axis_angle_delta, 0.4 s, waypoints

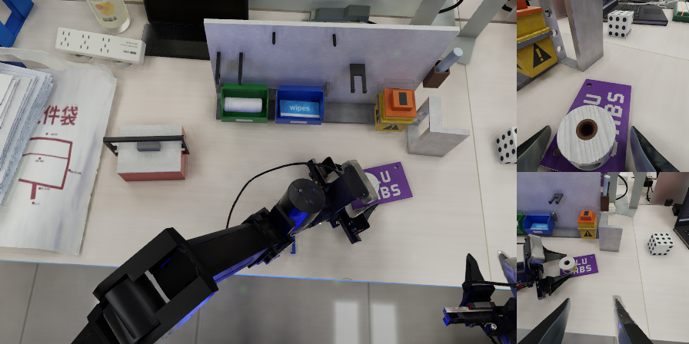R 234 -296 207, 86 7 -50, 8 -100 0, 42. L 384 -179 25, 47 -82 -33, -87 -49 -1, 74. Camera 162 13 759, 31 1 -95, 5 -100 1

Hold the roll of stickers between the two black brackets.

right position: 0.0 0.0 0.0; gripper: 4.3
left position: 0.3 -0.3 -0.4; rotation: -0.11 0.77 0.63 0.6; gripper: 7.4
